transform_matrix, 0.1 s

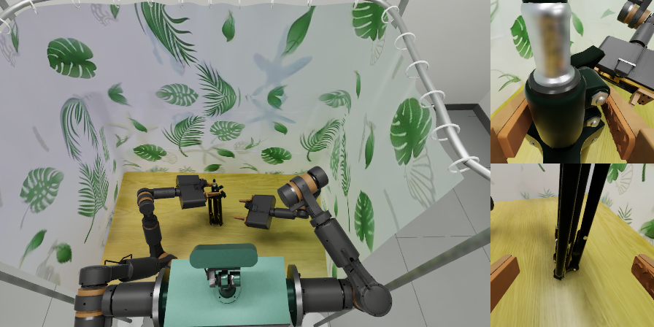R 389 -31 169, 28 90 -34, 96 -29 2, 72. L 431 67 276, 25 -91 -33, -95 -30 10, 38. Camera -158 -48 1303, 57 -1 -82, -2 -100 0
right matrix: 0.083 0.958 0.276 0.389 0.328 -0.288 0.900 -0.031 0.941 0.016 -0.338 0.169; gripper: 0.072
left matrix: 0.192 -0.949 0.252 0.431 -0.291 -0.300 -0.908 0.067 0.937 0.101 -0.334 0.276; gripper: 0.038

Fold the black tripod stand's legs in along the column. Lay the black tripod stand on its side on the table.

right matrix: 0.087 0.958 0.272 0.385 0.335 -0.285 0.898 -0.040 0.938 0.013 -0.345 0.177
left matrix: 0.346 -0.907 0.241 0.436 -0.328 -0.358 -0.874 0.067 0.879 0.223 -0.421 0.282; gripper: 0.000
